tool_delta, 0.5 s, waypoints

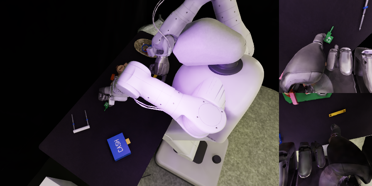R 100 842 619, -36 92 17, -1 -19 98, 85, tips -62 -46 201, -61 -149 200, -25 -77 96, -5 -81 91, 14 -87 80. L -217 1009 520, -33 87 -37, -79 -3 61, 53, tips -48 65 199, -47 128 199, -22 72 103, -2 75 100, 16 82 87. Camera 1045, 0 86 51, 100 0 0

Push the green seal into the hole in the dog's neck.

R500500500500500500502t500500500i500500500m500500500r500500500 L491496512501500501485t503506499i503493499
